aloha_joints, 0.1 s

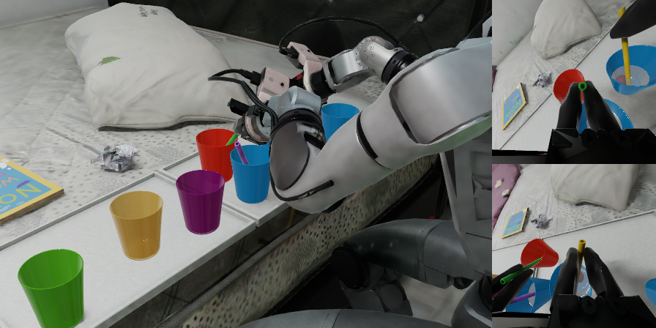R joints -50 -6 -17 21 29 53 -6, 440 -128 123, 80 19 -57, -3 -94 -35, 8. L joints -56 18 -41 12 -10 49 5, 416 -17 124, 82 -32 -47, -54 -70 -46, 8. Camera -181 583 513, 61 -63 -48, -71 -70 0
[-0.980, 0.310, -0.723, 0.218, -0.172, 0.851, 0.082, 0.10, -0.879, -0.108, -0.292, 0.368, 0.500, 0.922, -0.112, 0.10]

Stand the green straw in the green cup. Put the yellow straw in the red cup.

[-0.979, 0.307, -0.725, 0.208, -0.171, 0.860, 0.090, 0.00, -0.879, -0.108, -0.293, 0.362, 0.500, 0.926, -0.114, 0.00]
